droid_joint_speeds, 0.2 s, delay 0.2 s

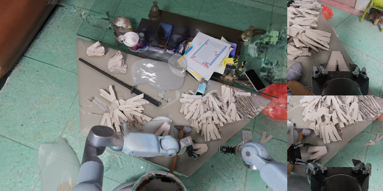R joints -8 -10 -50 126 115 -39 34, 310 -396 199, 25 0 -97, 0 -100 0, 92. L joints 5 -85 77 -78 -68 23 -11, 342 -279 34, 14 -65 -74, -96 -27 7, 73. Camera 44 35 1409, 42 1 -91, 3 -100 0

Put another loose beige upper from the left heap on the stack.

[0.00, 0.00, 0.00, 0.00, 0.00, 0.00, 0.00, 0.11, -0.15, 0.17, -0.14, -0.43, -0.18, 0.24, -0.17, 0.28]
